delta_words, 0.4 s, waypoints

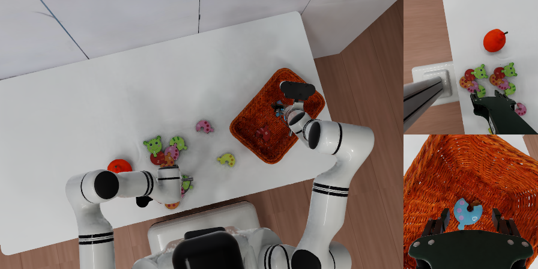R 282 1339 274, 5 93 36, 99 0 -14, 62. L -80 1344 31, -1 100 3, -6 -3 100, 63. Camera 1417, 0 99 13, 100 0 0

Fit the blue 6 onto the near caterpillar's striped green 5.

R right 0 tipaway 0 open 1 L left 9 up 2 away 6 tipnear 2 cw 22 open 1
